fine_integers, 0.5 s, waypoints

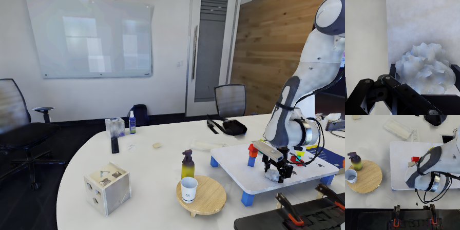R 380 -68 108, -2 0 -100, 100 0 -2, 77. Camera -146 612 662, 90 -28 -34, -29 -96 3
38022,-6815,10795,-22172,-22087,294,7682

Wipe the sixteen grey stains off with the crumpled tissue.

35932,-4808,11019,-22075,-21847,477,3725
